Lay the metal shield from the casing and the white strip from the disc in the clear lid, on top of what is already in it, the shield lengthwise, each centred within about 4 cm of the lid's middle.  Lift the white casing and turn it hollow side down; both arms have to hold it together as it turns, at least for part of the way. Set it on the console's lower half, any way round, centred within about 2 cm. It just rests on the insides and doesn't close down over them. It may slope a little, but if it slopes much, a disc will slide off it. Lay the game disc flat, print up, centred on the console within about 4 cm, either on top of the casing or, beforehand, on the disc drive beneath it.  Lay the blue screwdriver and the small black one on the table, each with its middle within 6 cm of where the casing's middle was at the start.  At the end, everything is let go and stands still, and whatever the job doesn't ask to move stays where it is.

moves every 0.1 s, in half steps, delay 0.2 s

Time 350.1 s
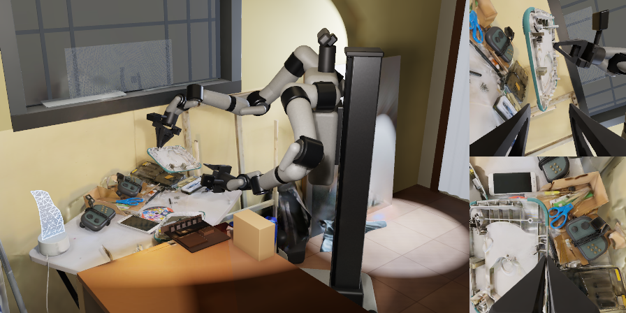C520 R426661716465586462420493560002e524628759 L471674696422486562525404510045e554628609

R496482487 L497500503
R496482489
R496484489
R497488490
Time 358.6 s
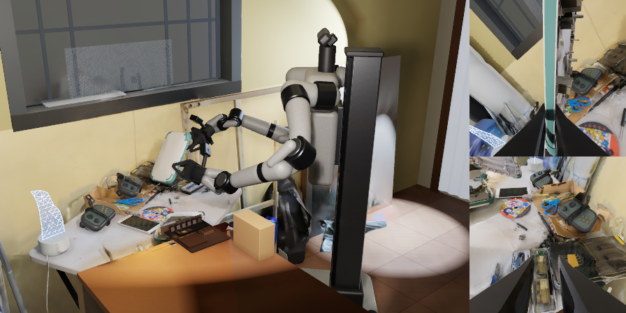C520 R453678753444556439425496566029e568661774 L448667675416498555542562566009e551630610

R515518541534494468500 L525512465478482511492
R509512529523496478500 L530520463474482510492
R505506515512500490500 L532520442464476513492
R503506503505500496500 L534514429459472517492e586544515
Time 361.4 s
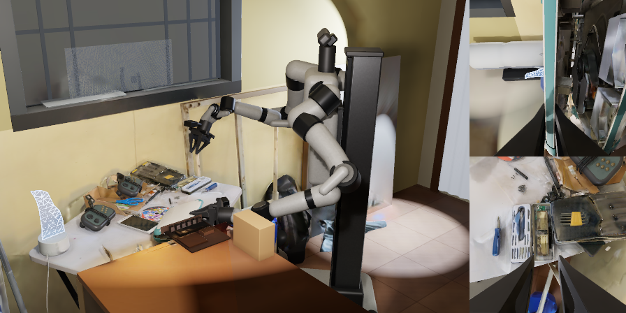C520 R457682760464582455421499562029e561650788 L462691630402506519506600498009e585652618

L502520499503498501514e505530536
L504520499502498499511
L505520494499498498509
L503514497e505522530
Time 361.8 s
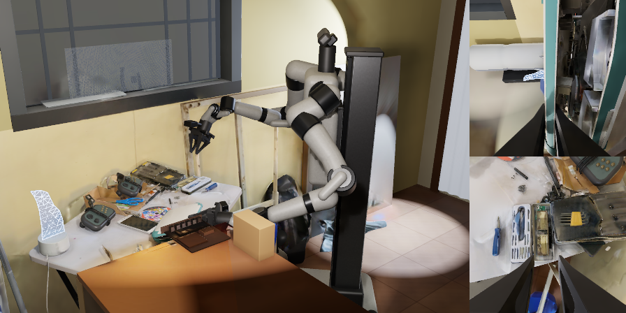C520 R457682760464582455421499562029e561650788 L462694630402505519504600499019e585657624

L503510501e508526537
L502508493
L500504494
L500500494e500506508
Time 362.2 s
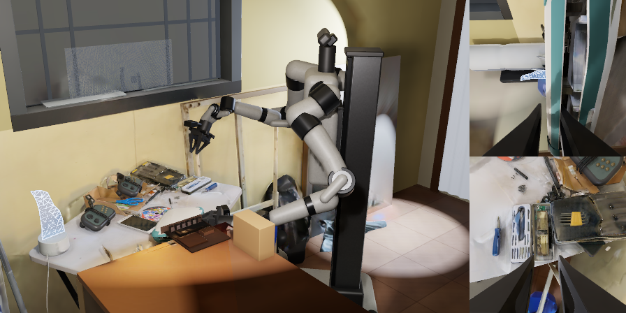C520 R457682760464582455421499562029e561650788 L463697630402505520505600499019e585660628

L500500494e502504508
L500502494
L500500494
L500500494
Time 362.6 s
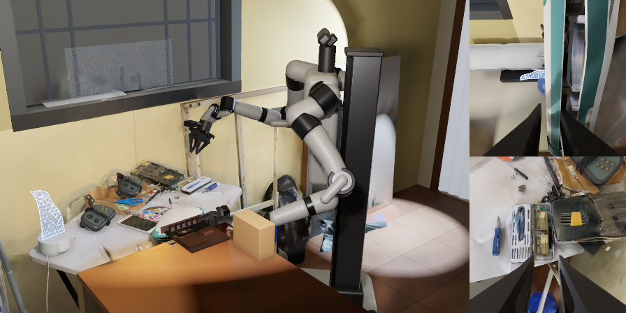C520 R457682760464582455421499562029e561650788 L463697630402505520504600499019e585661629

L500500494
L501502496
hold
hold
hold
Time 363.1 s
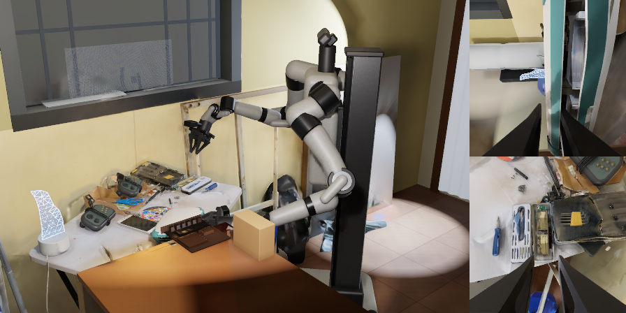C520 R457682760464582455421499562029e561650788 L463697630402505519505600499019e587660629

hold
L514500498
L528500495
L552488498501506496500
L566476504503512489500e572492515
L537454518502522480500e552490507
L504444534505526475500
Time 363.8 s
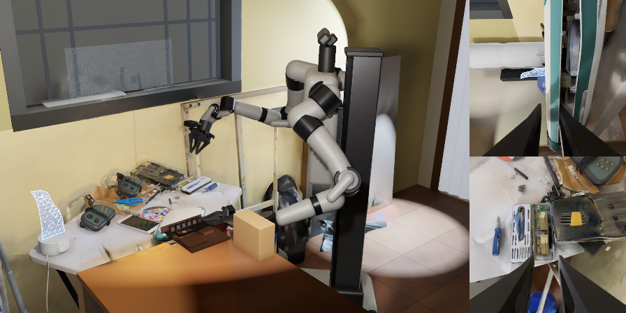C520 R457682760464582455421499562029e561650788 L469695628403507521507600498019e591659629

L475436548502528474500
L464438547499528475500
L449460558499526471500
L432468559497522470500e424488465
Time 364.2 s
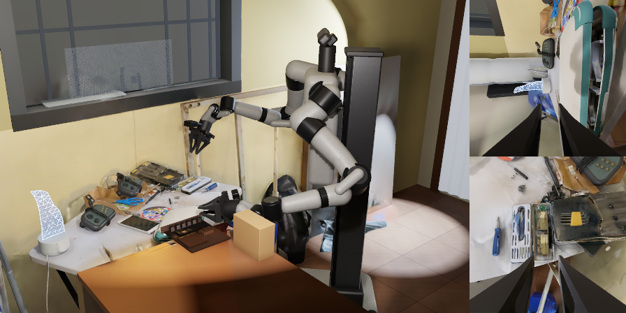C520 R457682760464582455421499562029e561650788 L470685633410524536525597497019e594656626

L408474569496520468500e397484465
L397482574496516466500
L404492580494508460500
L414494588495500458500
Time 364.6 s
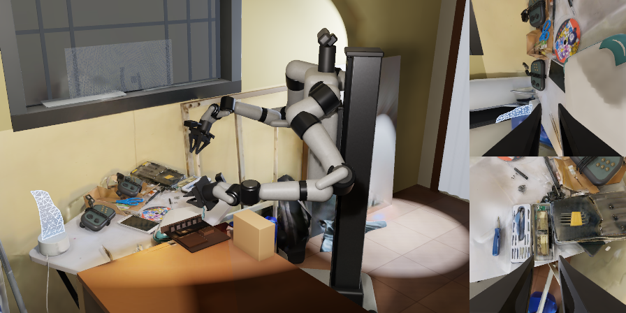C520 R457682760464582455421499562029e561650788 L453682647427548549550586490019e577652619

L441504592500494458500
L456510587501488462500
L473518588501484464500
L484522589501482464500e439502538
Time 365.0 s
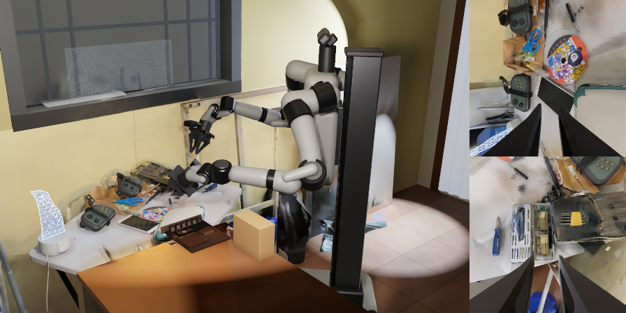C520 R457682760464582455421499562029e561650788 L441684664443569545574567491019e557649620

L487522586499480465500e436498543
L487520586499480465500
L487522594501478462500
L490526604500476458500
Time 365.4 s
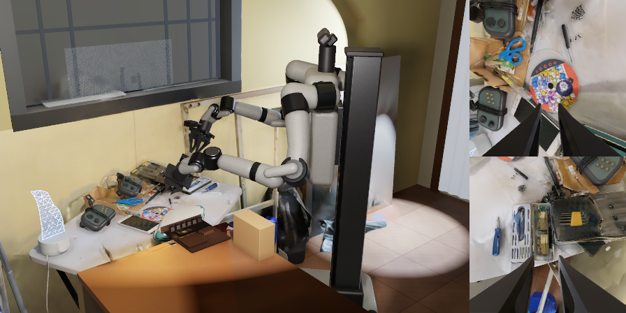C520 R457682760464582455421499562029e561650788 L439691681459583537590544503019e544650630

L489528604500478460500
L485524599503482463500
L487532579503488470500
L492538568502494474500
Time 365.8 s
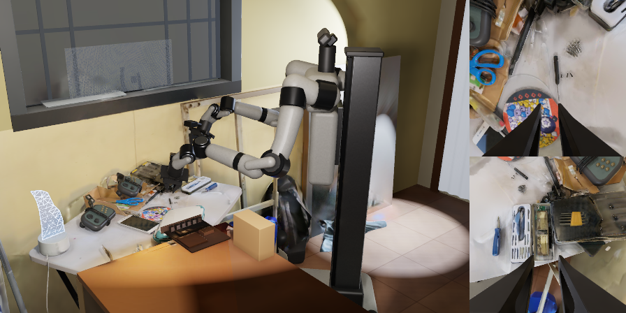C520 R457682760464582455421499562029e561650788 L438700698479592532597515518019e530648646

L494534548503498482500
L496526535503500489500
L493508519
L494496508
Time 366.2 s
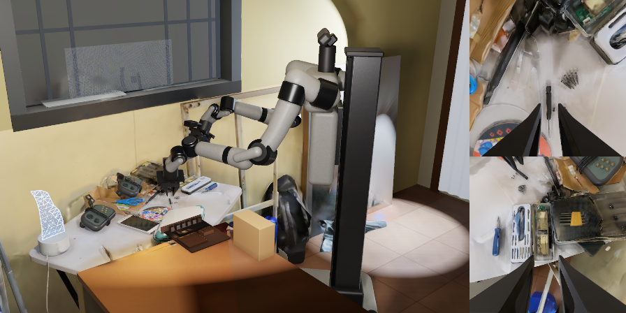C520 R457682760464582455421499562029e561650788 L437708708493594533598500521019e523645658

L493492504
L495496504
L495496504
L497496503
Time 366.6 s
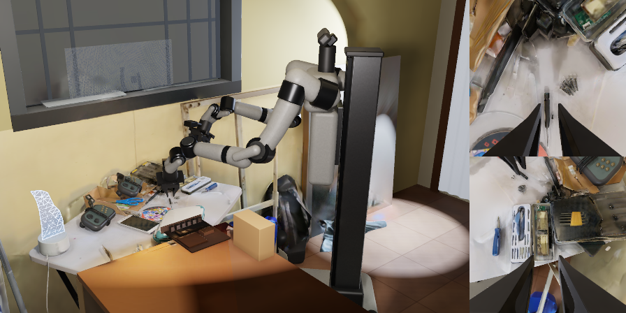C520 R457682760464582455421499562029e561650788 L437708708493594533598499522019e522644660

L496498501
L498498501
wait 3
L500512500
L498526501
L500534500
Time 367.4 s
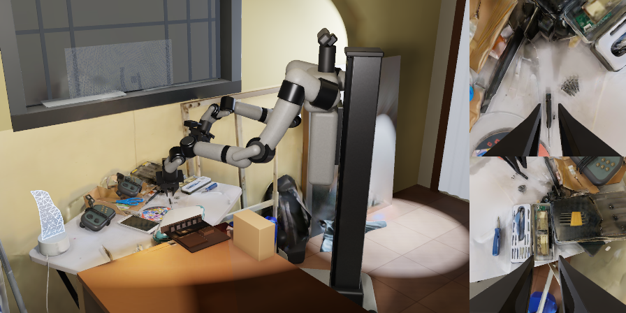C520 R457682760464582455421499562029e561650788 L436708708492594533598501521019e522644661

L503534501
L503518501
L503508501
L503502501501500497481
